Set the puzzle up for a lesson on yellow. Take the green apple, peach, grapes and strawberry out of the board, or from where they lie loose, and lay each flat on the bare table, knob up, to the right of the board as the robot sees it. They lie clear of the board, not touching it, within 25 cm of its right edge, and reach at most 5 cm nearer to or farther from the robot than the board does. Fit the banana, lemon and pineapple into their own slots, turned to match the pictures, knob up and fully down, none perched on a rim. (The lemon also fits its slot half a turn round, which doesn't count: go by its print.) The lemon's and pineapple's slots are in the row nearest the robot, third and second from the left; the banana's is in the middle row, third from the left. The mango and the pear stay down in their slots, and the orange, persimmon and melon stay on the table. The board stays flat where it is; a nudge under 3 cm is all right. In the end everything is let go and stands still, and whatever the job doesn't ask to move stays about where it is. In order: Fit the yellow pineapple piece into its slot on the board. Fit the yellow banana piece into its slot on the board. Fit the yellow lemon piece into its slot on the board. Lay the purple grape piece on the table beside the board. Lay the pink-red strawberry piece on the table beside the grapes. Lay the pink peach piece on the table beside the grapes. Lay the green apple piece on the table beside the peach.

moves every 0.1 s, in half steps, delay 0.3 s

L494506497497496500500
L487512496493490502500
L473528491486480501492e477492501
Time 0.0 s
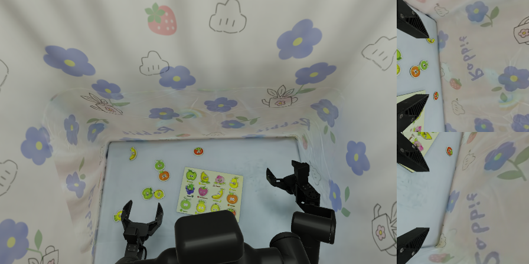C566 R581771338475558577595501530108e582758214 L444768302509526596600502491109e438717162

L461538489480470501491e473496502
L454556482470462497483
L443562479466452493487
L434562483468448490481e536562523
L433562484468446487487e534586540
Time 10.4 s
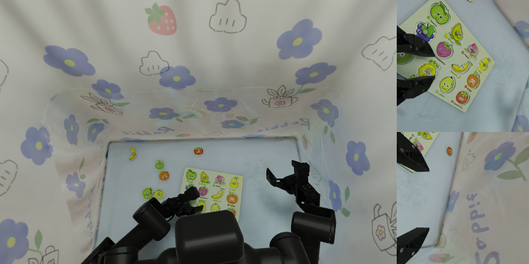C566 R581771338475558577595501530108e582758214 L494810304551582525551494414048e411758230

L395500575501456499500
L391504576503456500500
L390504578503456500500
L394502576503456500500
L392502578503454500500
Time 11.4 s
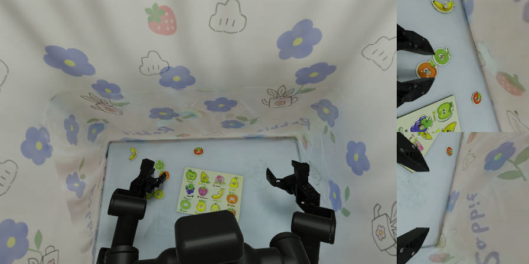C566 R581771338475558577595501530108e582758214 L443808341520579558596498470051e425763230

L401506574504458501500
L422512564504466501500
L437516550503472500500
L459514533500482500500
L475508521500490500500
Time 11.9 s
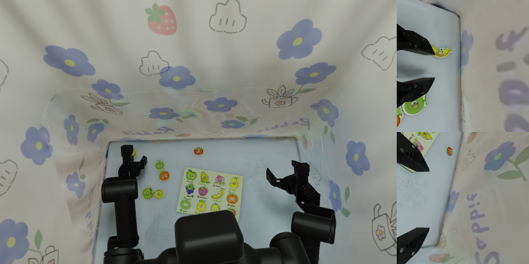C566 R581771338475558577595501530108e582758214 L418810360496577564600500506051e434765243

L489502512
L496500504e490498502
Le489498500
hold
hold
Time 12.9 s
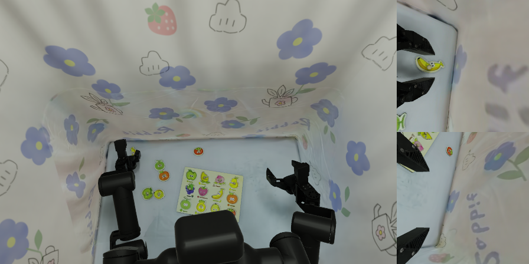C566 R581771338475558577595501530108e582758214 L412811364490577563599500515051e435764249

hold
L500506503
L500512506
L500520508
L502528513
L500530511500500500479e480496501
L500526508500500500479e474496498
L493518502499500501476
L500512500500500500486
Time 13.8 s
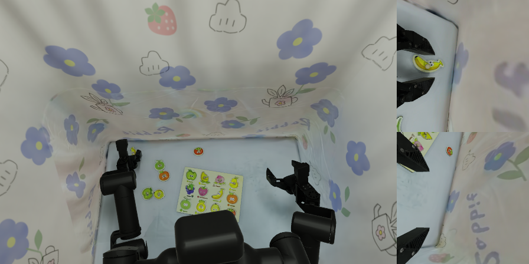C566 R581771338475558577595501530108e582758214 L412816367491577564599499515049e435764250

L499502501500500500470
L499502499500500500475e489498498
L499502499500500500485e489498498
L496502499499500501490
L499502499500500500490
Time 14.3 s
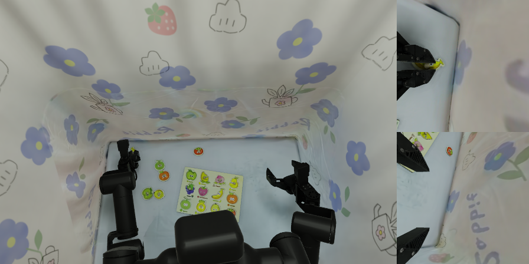C566 R581771338475558577595501530108e582758214 L412819367491577564599499515013e432763250

L501500499500500500490
L501492499
L500484500
L501464501
L502446504
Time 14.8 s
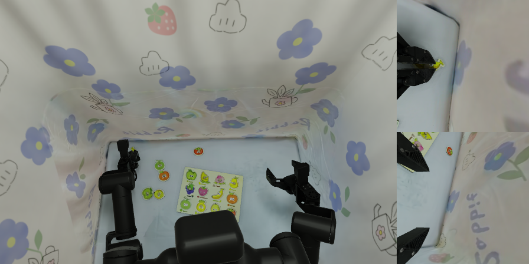C566 R581771338475558577595501530108e582758214 L412819367490577563599500515011e431763250

L517444511503504500490e479492508
L533452512503508500490e475492507
L548472507502514504490
L567486507502518504490
L586496501500520503490
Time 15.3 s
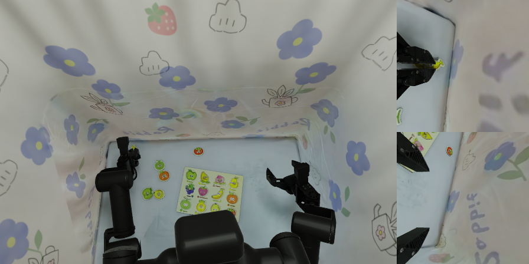C566 R581771338475558577595501530108e582758214 L415811367492577563599499513011e430763251

L595498495500522503490
L603500486502524504490e491500489
L603500481502524504490e488500489
L598500474502524504490
L602500469500524503490
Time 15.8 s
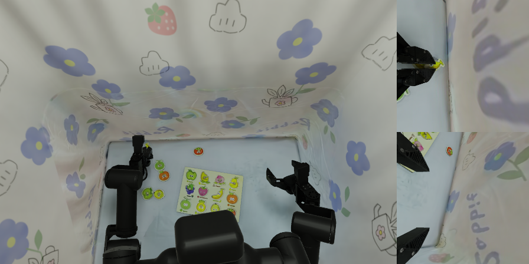C566 R581771338475558577595501530108e582758214 L435808367501577564600502497011e429763251

L602502461500524503490
L603500457502524504490
L604500447502524504490e492502485
L604500441500524503490e490500485
L601502435502524504490
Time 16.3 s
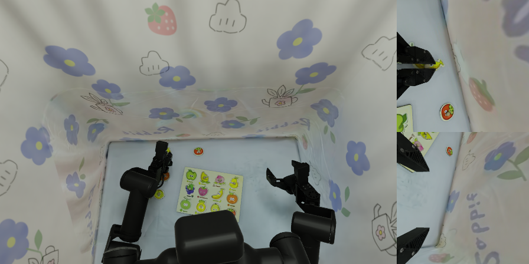C566 R581771338475558577595501530108e582758214 L461808360512576564597505476011e429763247

L606502430503524503490
L607502420501524501490
L606500415501524501490
L607500408501524501490e504502484
L610502403502524504490e507502487
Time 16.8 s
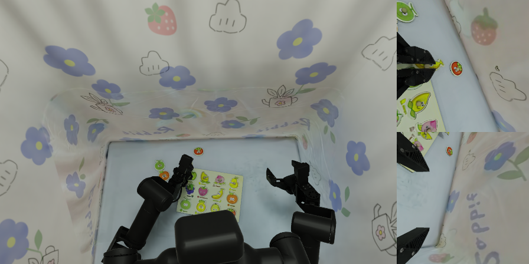C566 R581771338475558577595501530108e582758214 L487808344523576561590508457011e430764243

L597506407502524504490
L590508412500522500490
L567524431500514500490
L550538446500510500490
L524538468501506501490e486498501
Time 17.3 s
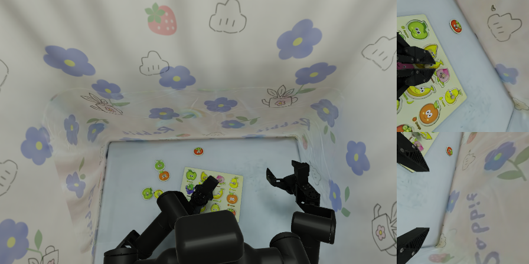C566 R581771338475558577595501530108e582758214 L513808322533575557579511440011e432765239

L508530483e483496506
L497514497
L499504499
hold
hold
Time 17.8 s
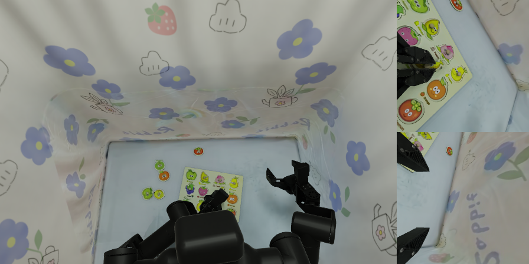C566 R581771338475558577595501530108e582758214 L522815313537575556575512435011e432765237

L499502499
L499506499500502500490
L499508499
L499508499
L501508499
L499508499
L500506497
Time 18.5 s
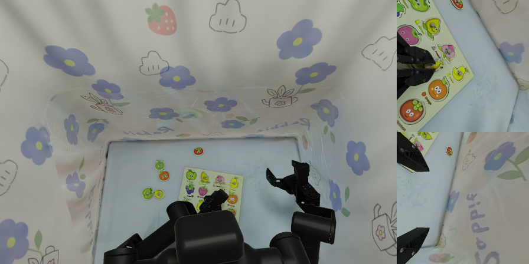C566 R581771338475558577595501530108e582758214 L522816313537575555575511434011e431765237

L501504496
L503502497
L503502497e496498510
L501502499499500501520e496498510
L499502501499500501520
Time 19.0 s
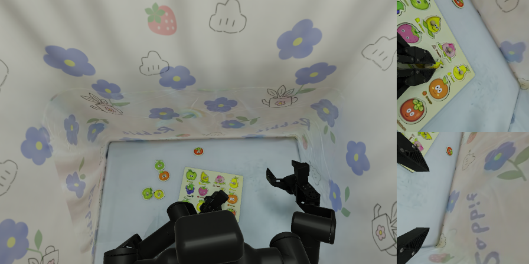C566 R581771338475558577595501530108e582758214 L522817312537575555574512434011e431765237

L500500500500500500516
L500500500500500500507
hold
hold
hold
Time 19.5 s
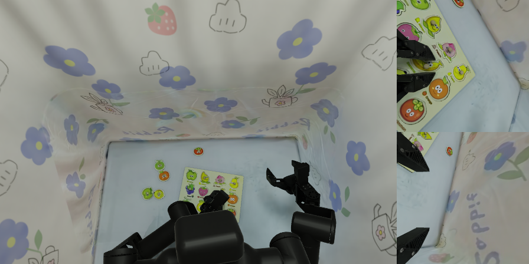C566 R581771338475558577595501530108e582758214 L522817312537575555575512434029e430765238

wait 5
L500494500
L500486500
L492468503501496499514
L485456502499492499514
L460458501496482499517
L439462504496472499511
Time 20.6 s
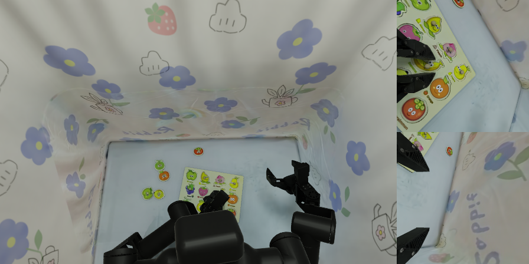C566 R581771338475558577595501530108e582758214 L522816312536576555575512434032e431765237

L407480501493458499508
L388490500489448498500e511498426
L371500498487442496500e510492427
L363500504490440496500
L363504498488440495500
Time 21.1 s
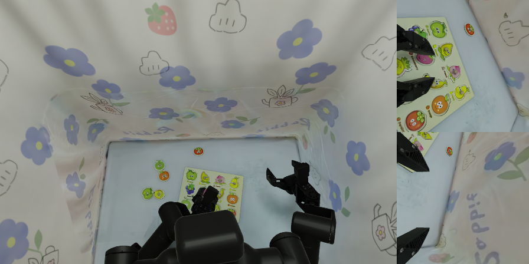C566 R581771338475558577595501530108e582758214 L506808312522578559588510454051e435766226

L363504498488440495500
L363506498490440493500e520492467
L367510499491442492500e508494480
L383520500493452496500
L407522498494460495500
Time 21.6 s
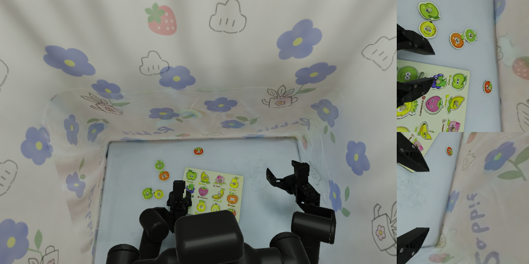C566 R581771338475558577595501530108e582758214 L469807313493584554599502510052e442764211

L440518497496472496500e479498497
L460514499497482497500e462496500
L482508499
L493502502
hold
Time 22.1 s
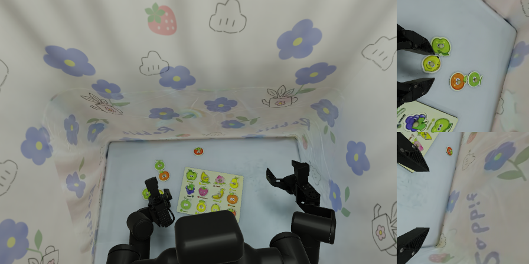C566 R581771338475558577595501530108e582758214 L449811313481587546592499539052e442763208

hold
L497504503
L496508504
L499520507500500500496e462496506
L499528510e451496509
L497530509500502503479
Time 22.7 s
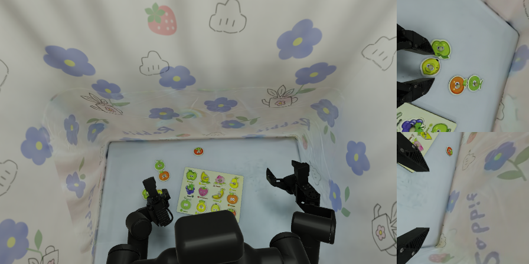C566 R581771338475558577595501530108e582758214 L447813313480587545591499541052e438763209

L500526508500502500481
L502518504500500500478
L499510501500500500487e473496505
L503504500500500500470e475496504
L497502500500500503475
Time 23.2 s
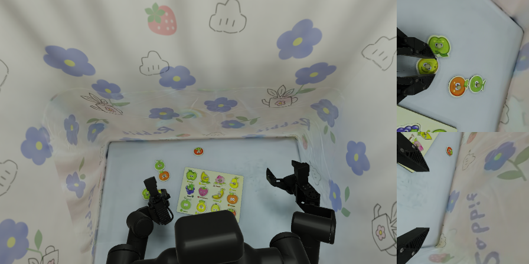C566 R581771338475558577595501530108e582758214 L447819315480587546591500541030e432762210

L501500501500500500485
L500500500500500500490
L500500500500500500490
L497500500500500500490
L497492500
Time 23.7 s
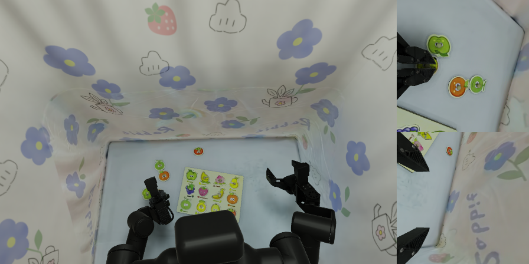C566 R581771338475558577595501530108e582758214 L447819315480587546591500541011e430762210

L500484500
L504464501500502500490
L509450503501504499490
L528452499503516500490e479496508
L548462493503526503490e471494508
L574480485503542503490
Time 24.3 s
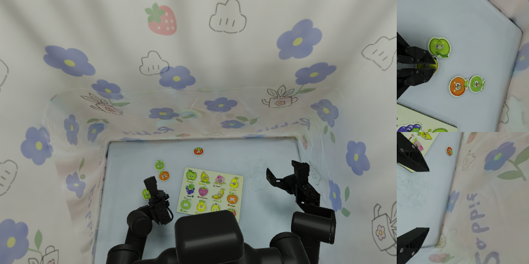C566 R581771338475558577595501530108e582758214 L447814314481587545592500539011e429762211

L598492479503554503490
L612496473503564503490
L622494471504568501490
L622494471506570503490e479502552
L626496470506570503490e486504568
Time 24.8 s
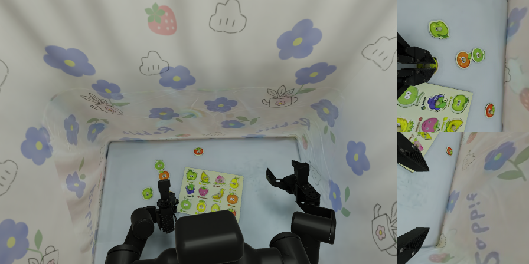C566 R581771338475558577595501530108e582758214 L464810310495586551600502506011e423761215

L625494471506568503490
L622496471504568501490
L614498475506564500490e493492608
L603502478506558500490e493486611
L574518485506544503490
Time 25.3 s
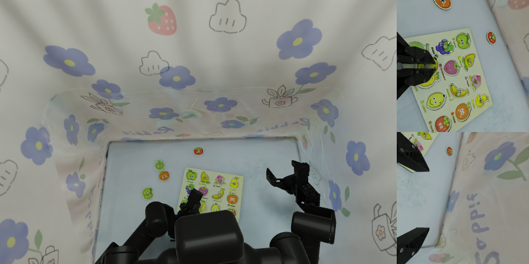C566 R581771338475558577595501530108e582758214 L496809302526585547584504447011e418761230

L556530489504532501490
L534526490503520500490
L513518495501508501490e490488529
L503510497e492492517
hold
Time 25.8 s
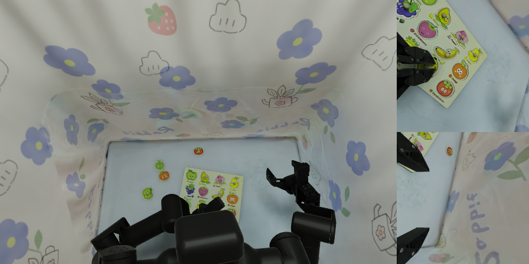C566 R581771338475558577595501530108e582758214 L517813297543583536557506418011e418759250

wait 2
L499500501
L496502502
L494504500
L497506500
L500506500
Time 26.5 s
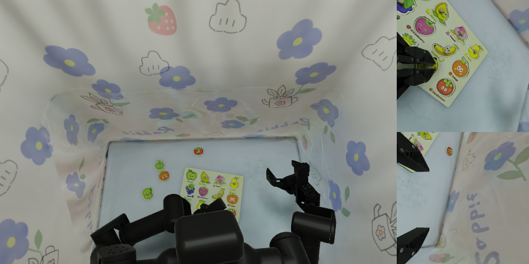C566 R581771338475558577595501530108e582758214 L518815297543583535555507417011e417757254

L500506500e492494509
L500506500e492492509
L499506501
L498506496
L497504494
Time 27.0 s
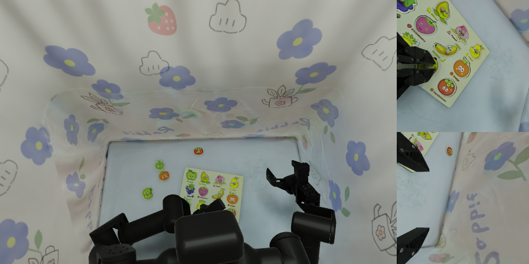C566 R581771338475558577595501530108e582758214 L517817297543583535555507417011e415756254

L500502494
L500502494
L501502496499500499520
L501502496499500499520
L501500496500500500517
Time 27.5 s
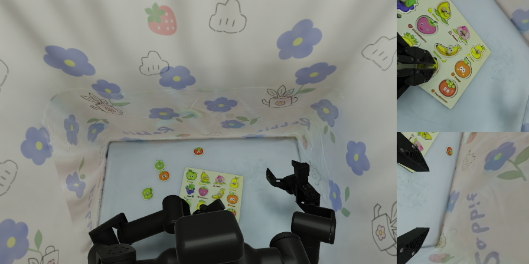C566 R581771338475558577595501530108e582758214 L517818296543583535555507417011e415756255

L500500497500500500507
hold
hold
hold
hold
